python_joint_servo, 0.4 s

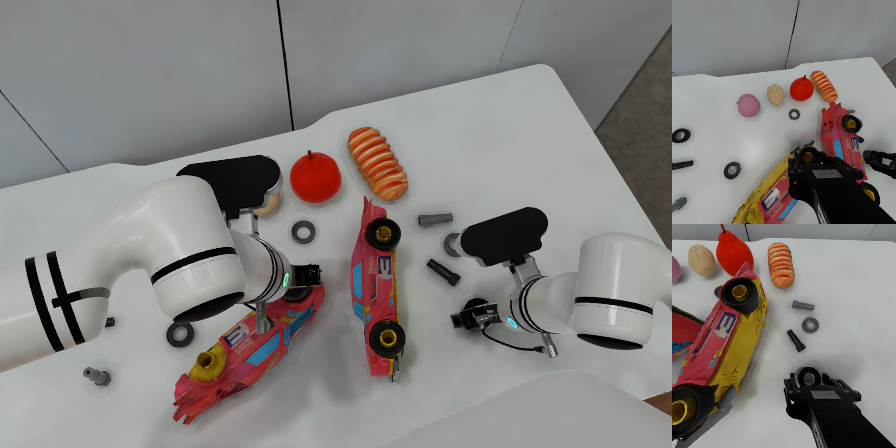R joints 21 91 -137 -110 27 80 59, 279 -210 27, 26 -1 -97, 1 -100 1, 58. L joints -67 -88 145 93 -61 -62 -72, 363 38 126, 27 -20 -94, -24 -96 13, 45. Camera 122 48 748, 43 -12 -89, -28 -96 0
right.servo_j([0.371, 1.592, -2.386, -1.921, 0.465, 1.394, 1.032])
right.gripper.move(0.058)
left.servo_j([-1.169, -1.534, 2.538, 1.618, -1.069, -1.078, -1.265])
left.gripper.move(0.045)

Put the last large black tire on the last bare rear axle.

right.gripper.move(0.016)
left.servo_j([-1.276, -1.598, 2.553, 1.562, -1.091, -1.180, -1.298])
left.gripper.move(0.000)
